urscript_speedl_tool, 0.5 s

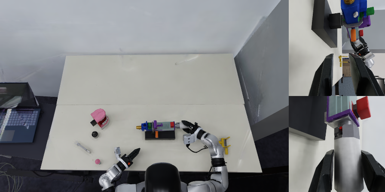R 197 1028 348, -65 44 61, -10 -85 51, 33. L -45 1064 219, 71 12 70, 17 -99 0, 21. Camera 1138, -1 89 45, 100 1 0

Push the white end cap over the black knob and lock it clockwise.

speedl(in_tool([0.009, 0.001, 0.011, 0.00, 0.00, 0.00]), a=5) # right
rq_move(255) # right
speedl(in_tool([0.000, 0.000, 0.000, 0.00, 0.00, 0.00]), a=5) # left
rq_move(190) # left
